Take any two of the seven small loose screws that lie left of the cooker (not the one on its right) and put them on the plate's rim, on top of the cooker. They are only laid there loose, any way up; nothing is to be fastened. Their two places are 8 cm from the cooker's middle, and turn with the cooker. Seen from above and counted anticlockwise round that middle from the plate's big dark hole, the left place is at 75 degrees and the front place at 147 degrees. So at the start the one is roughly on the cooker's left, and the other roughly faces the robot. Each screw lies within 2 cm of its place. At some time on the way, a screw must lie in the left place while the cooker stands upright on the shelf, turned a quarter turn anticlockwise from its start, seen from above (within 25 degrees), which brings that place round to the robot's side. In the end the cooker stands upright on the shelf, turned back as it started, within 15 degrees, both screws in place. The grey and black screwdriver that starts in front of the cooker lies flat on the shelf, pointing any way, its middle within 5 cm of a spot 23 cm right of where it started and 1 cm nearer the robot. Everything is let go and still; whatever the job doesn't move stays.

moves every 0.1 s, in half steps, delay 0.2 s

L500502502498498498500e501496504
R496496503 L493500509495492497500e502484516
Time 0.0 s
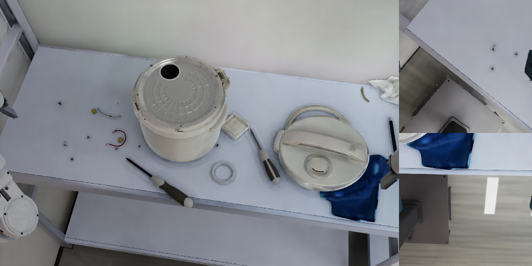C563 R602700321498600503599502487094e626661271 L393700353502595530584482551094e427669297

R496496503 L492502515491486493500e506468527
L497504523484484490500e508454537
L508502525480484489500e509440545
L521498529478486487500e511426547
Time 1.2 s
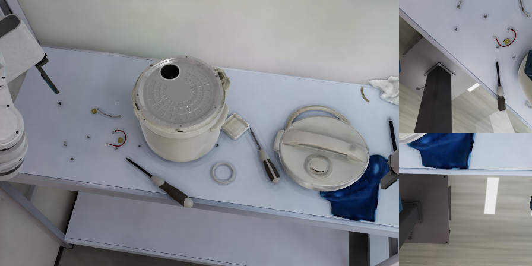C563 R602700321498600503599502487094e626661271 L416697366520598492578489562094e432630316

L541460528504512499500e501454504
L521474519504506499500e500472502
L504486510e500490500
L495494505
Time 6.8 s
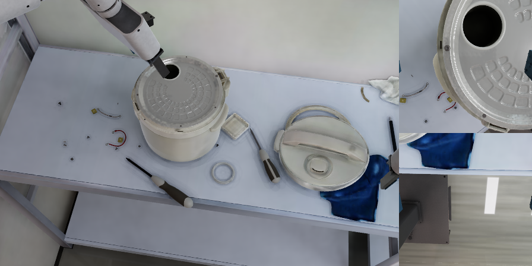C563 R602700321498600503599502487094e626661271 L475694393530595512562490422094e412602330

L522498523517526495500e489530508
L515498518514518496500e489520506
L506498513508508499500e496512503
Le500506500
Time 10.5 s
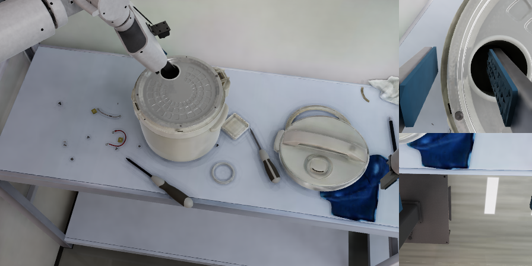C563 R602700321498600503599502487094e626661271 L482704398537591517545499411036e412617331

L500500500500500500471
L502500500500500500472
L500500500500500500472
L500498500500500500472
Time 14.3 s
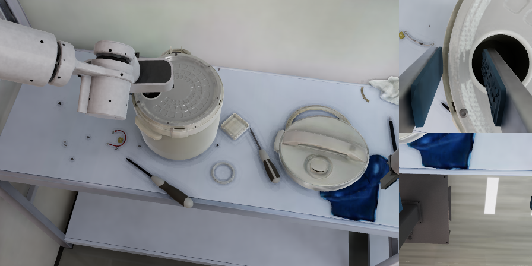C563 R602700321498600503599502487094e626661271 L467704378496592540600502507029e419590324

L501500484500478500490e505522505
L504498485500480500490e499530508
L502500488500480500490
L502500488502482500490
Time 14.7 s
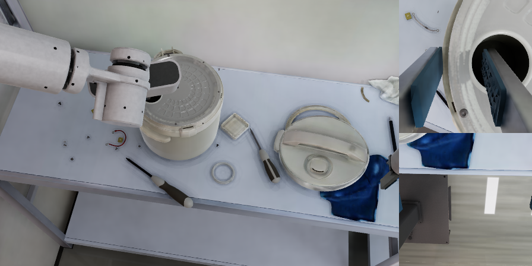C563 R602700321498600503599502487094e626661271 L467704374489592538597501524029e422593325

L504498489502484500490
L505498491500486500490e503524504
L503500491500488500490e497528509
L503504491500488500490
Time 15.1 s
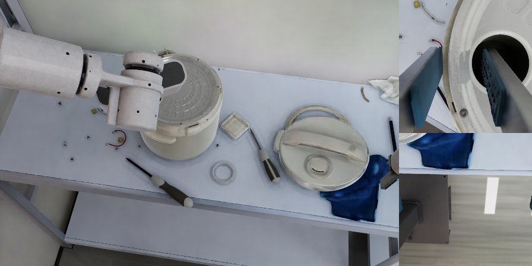C563 R602700321498600503599502487094e626661271 L468703372484591537593502537029e424596324

L503504495500490500490
L501504496500492500490
L501502496
L502502498500496500490
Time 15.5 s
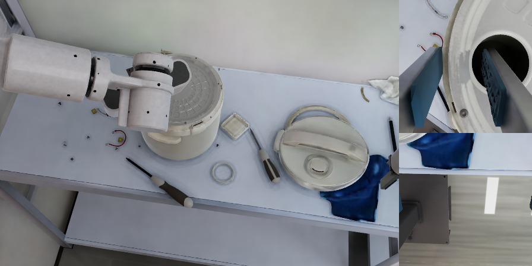C563 R602700321498600503599502487094e626661271 L469704370481592536590501544029e425600324

L500502500500498500514e495512505
L500502500500500500514e493510505
L500500500500500500510
hold
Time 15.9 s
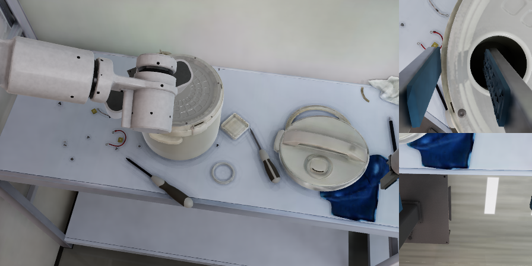C563 R602700321498600503599502487094e626661271 L469704370480591536589501546036e426601324

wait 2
L498488498
L498476498
L498484500
L500484500
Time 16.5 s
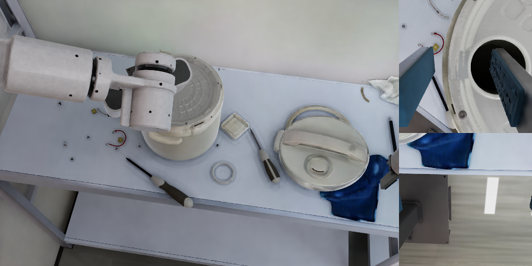C563 R602700321498600503599502487094e626661271 L469702370480591536589501546041e425601325

L500476500
L498482500
L500482500500500500534
L500474500500500500534
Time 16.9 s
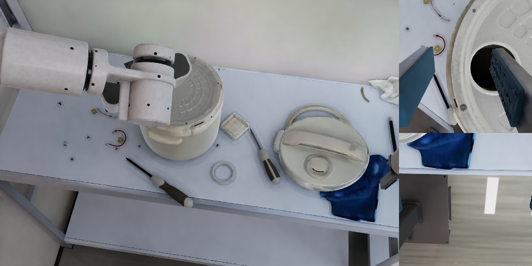C563 R602700321498600503599502487094e626661271 L468698370480591536589501546041e424598325

L500480500500500500523
L500494502500500500510
hold
hold
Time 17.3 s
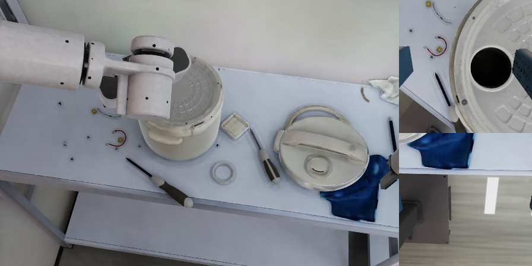C563 R602700321498600503599502487094e626661271 L468694370480591536589501546075e423595325

hold
L465504524499476492500e475498510
L401512568494434477500e433500527
L388514574494430477500e427504528
L445508535496466488500e466504513
L491504505497494496500
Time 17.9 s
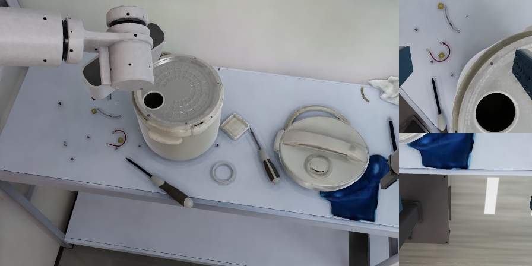C563 R602700321498600503599502487094e626661271 L456695379480594528571494570075e417595327

hold
hold
hold
L472552502498506500500e478528512
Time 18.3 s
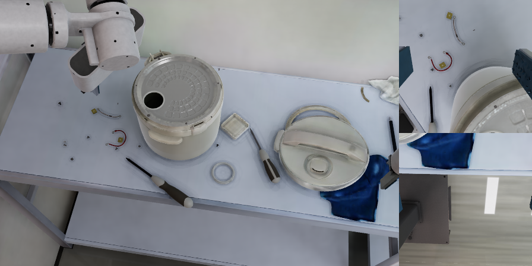C563 R602700321498600503599502487094e626661271 L451696382481595525564493576075e411597329

L408672496488516500500e426592532
L358760457477524497500e388642532
L380718432479520497500e403618515
L447596458490508500500e456554503
L493516493
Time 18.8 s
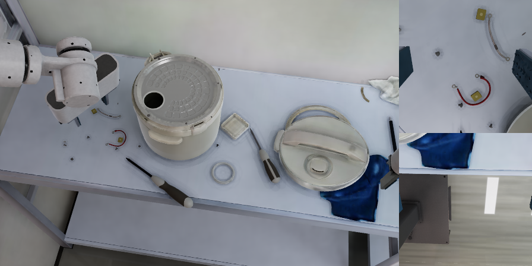C563 R602700321498600503599502487094e626661271 L432733376485597517573499568075e398613334

hold
hold
hold
hold
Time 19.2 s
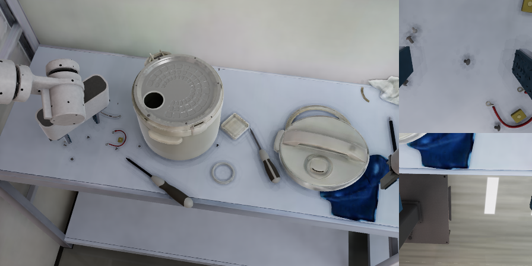C563 R602700321498600503599502487094e626661271 L428740373485598515575501566075e393620334

L502506500500500500460
L502512500500500500460
L502514500500500500460
L504514501500500500472
L504516501500502500485
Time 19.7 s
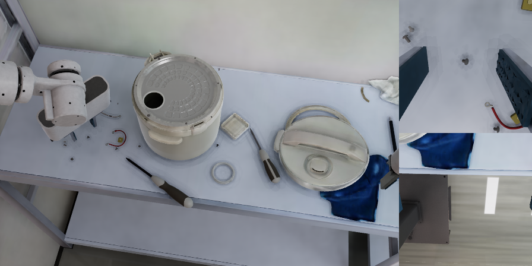C563 R602700321498600503599502487094e626661271 L428742373485598515575501566044e394621334

L502516500500500500494
L502518498
L502520500
L500512500
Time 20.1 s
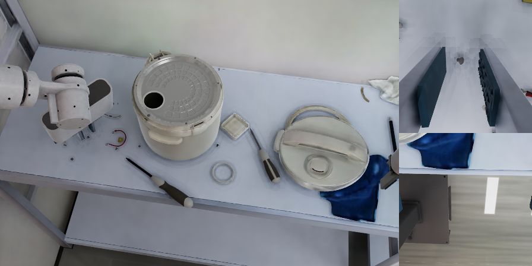C563 R602700321498600503599502487094e626661271 L429745373486598515575501566024e395624333

L500506498
L500508500
L500508500
L500504498
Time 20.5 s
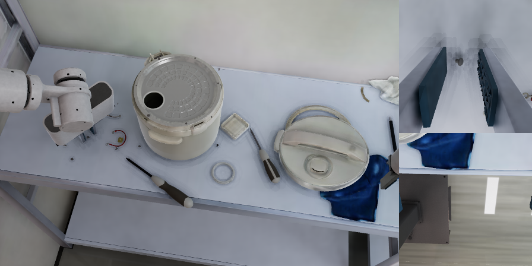C563 R602700321498600503599502487094e626661271 L429748373486598515575501566023e396626333

hold
hold
L500500500500500500477
L498500500500500500477
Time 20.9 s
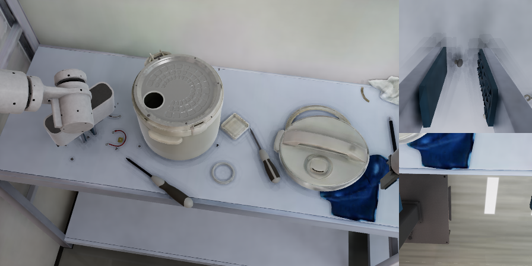C563 R602700321498600503599502487094e626661271 L429748373486598515575501566023e396626333

L500500500500500500488
hold
hold
hold
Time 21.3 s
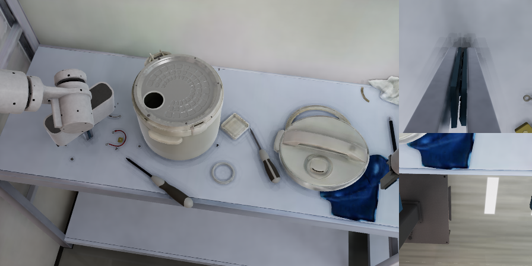C563 R602700321498600503599502487094e626661271 L429748374486598515575501566001e396626333

L500496500
L500490500
L498482502
L500474502
L500472502
L500472500
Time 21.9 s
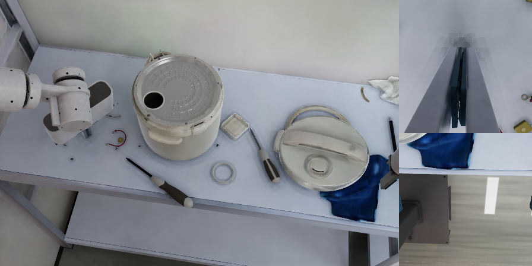C563 R602700321498600503599502487094e626661271 L429746374485598515575501566000e395624333

L500478500
L500490502
hold
hold
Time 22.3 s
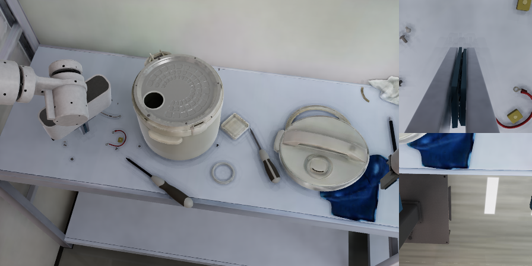C563 R602700321498600503599502487094e626661271 L429741374485598515575501566000e394620334

hold
L500500500500500500540
L500500500500500500540
L500500500500500500535
L500500500500500500521
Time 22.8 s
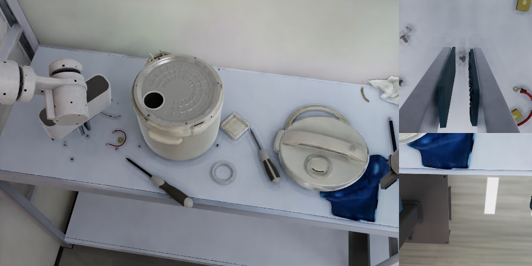C563 R602700321498600503599502487094e626661271 L429741374485598515575501566016e394620334

L500500500500500500508
hold
hold
hold
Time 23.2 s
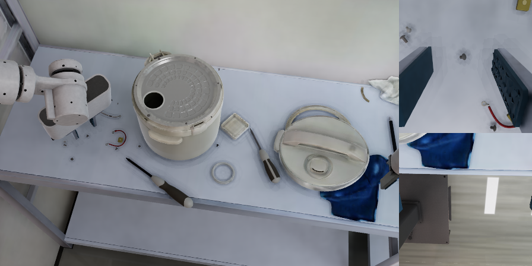C563 R602700321498600503599502487094e626661271 L429741374485598515575501566044e394620334

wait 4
L498510500500500500478
L498520502500500500478
L498522500500500500488
L498524500
L498522500
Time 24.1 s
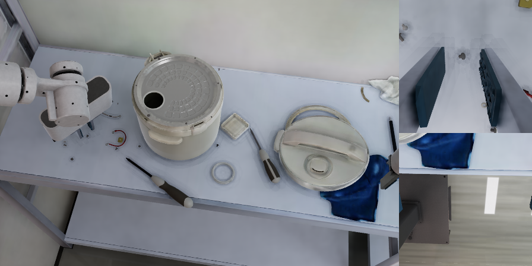C563 R602700321498600503599502487094e626661271 L429743374486598515575501566025e395622334

L500520498
L500512500
L500508500
L500508500
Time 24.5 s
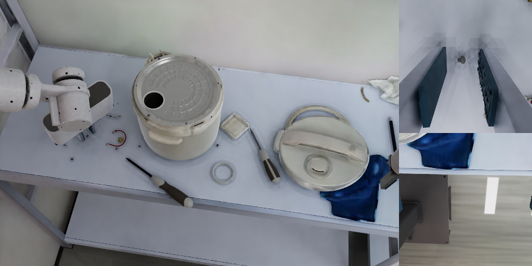C563 R602700321498600503599502487094e626661271 L429747374486598515575501566023e395626333

L500508498
L500504500
hold
hold
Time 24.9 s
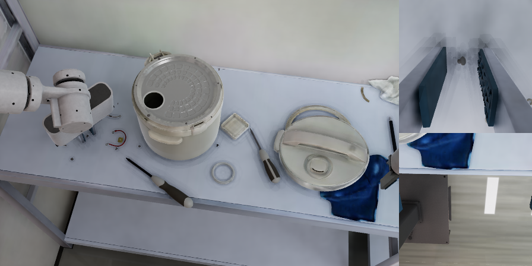C563 R602700321498600503599502487094e626661271 L429749374486598515575501566023e396627333

L502500500500500500477
L500502498500500500477
L500500500500500500488
hold
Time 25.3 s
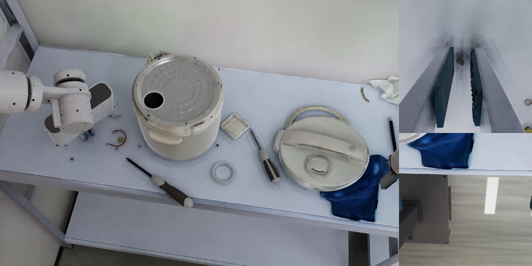C563 R602700321498600503599502487094e626661271 L429749374486598515575501566008e396627333

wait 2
L500496500
L500490500
L500480500
L500474500
L500472502
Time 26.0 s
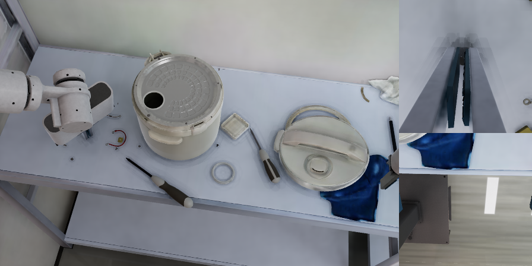C563 R602700321498600503599502487094e626661271 L429748374486598515575501566003e396626333

L500472502
L500478502
L500490502
hold
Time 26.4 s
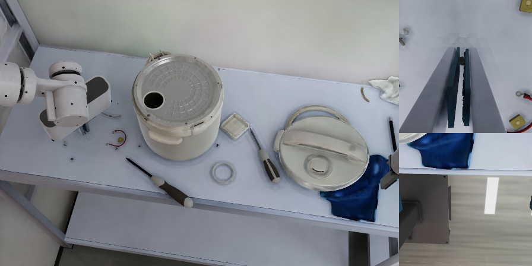C563 R602700321498600503599502487094e626661271 L428742374485598516575501566003e394622334

hold
hold
L513472508500504500497e502484502
L546406523500512498497e516446501
L580338530500520498497e530408497
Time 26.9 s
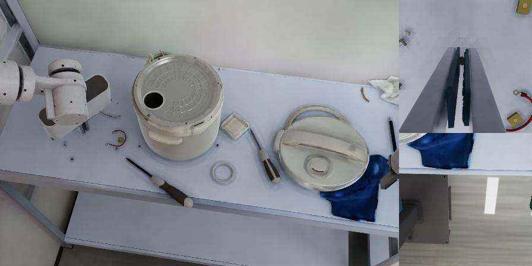C563 R602700321498600503599502487094e626661271 L429740374485598515575501566003e395619334

L594306518500526498497e537392490
L585318497498526498497e534398485
L553380490498518500497e524432486
L519452495500508500497e509472493
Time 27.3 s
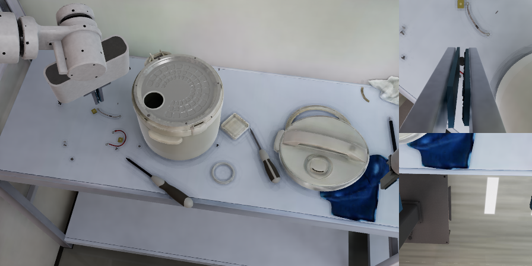C563 R602700321498600503599502487094e626661271 L447702378490598516587501550003e400602333

L502492500
hold
hold
hold
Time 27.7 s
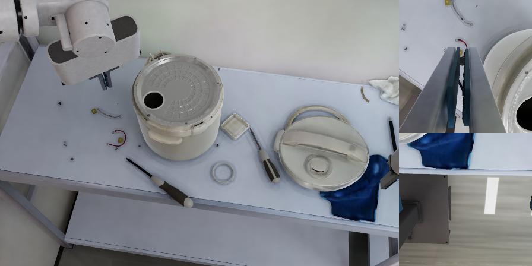C563 R602700321498600503599502487094e626661271 L450696377491598516588500547003e404595331

L555496487504522501497e530506495
L672488451514574502497e590516482
L752486402521608503497e628524466
L701490400516586501497e606524465
L583496451506534501497e542510483
L513500494
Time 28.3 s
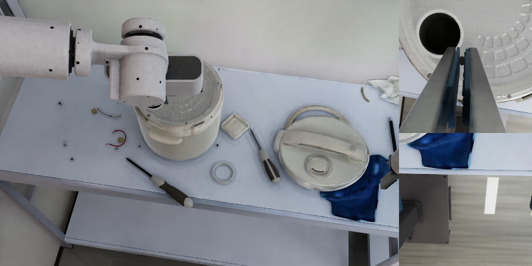C563 R602700321498600503599502487094e626661271 L486694363502596529600500494003e419598327

hold
hold
hold
hold
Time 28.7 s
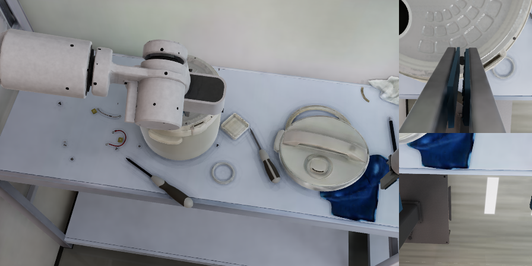C563 R602700321498600503599502487094e626661271 L493693360504595530599500485003e425600325

L500506500
L500514500
L500518500
L500516500e511476490
L500518498e512472488
L502516500
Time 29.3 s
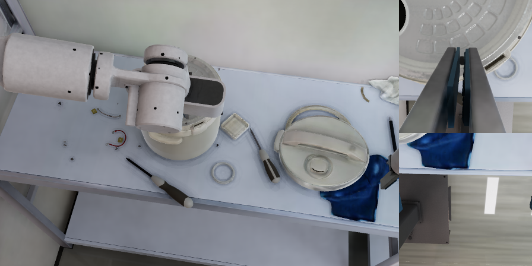C563 R602700321498600503599502487094e626661271 L493697360504595530599501485003e425601325

L500512500
L500508500
L500506502e503490495
L500506500e505488495
